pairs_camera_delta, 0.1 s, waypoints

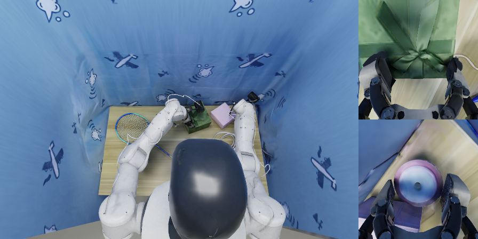R 421 -58 1318, 28 -3 96, 68 71 -17, 76. L 70 2 1224, 40 20 90, 34 87 -35, 88. Camera 1244, -1 -38 -92

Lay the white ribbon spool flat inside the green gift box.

R: position x=-30 y=-33 z=-53 rotation rx=+3.9 ry=-2.6 rz=-2.6 grip=-41 | L: position x=+1 y=-14 z=-25 rotation rx=+0.1 ry=+0.4 rz=-0.4 grip=-41
